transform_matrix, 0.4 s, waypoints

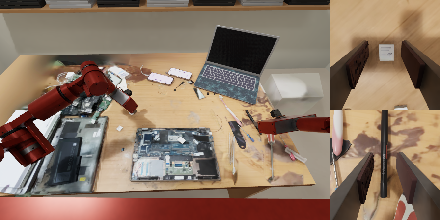R 499 -412 33, 57 12 -81, 19 -98 -1, 26. L 579 163 32, 26 -21 -94, -64 -77 -1, 39. Base. Head 0 52. Camera 113 0 605, 63 0 -78, 0 -100 0
right matrix: 0.799 0.194 0.568 0.499 0.155 -0.981 0.117 -0.412 0.580 -0.006 -0.814 0.033; gripper: 0.026
left matrix: 0.723 -0.639 0.263 0.579 -0.603 -0.769 -0.212 0.163 0.338 -0.006 -0.941 0.032; gripper: 0.039
base: 0.000 0.000 0.000
head: 0.000 0.905

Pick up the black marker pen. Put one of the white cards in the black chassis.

right matrix: 0.803 0.200 0.561 0.503 0.161 -0.980 0.118 -0.413 0.573 -0.004 -0.819 0.018; gripper: 0.020
left matrix: 0.733 -0.626 0.266 0.578 -0.589 -0.780 -0.209 0.163 0.339 -0.003 -0.941 0.016; gripper: 0.031
